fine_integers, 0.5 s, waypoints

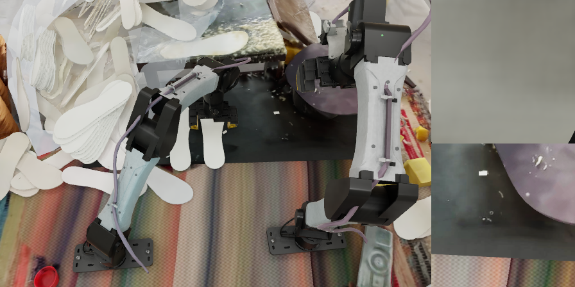R 276 -292 318, 46 0 -89, 1 -100 1, 94. L 380 -36 15, -1 3 -100, -4 -100 -3, 93. Camera -202 -1 893, 50 -4 -86, -9 -100 -1
27592,-29181,31848,30419,228,7497,9400,37984,-3598,1530,-31110,590,128,9316

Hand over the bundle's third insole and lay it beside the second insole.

27603,-29184,31876,30413,224,7518,9400,36298,5461,12045,-30912,-8728,-1150,9400
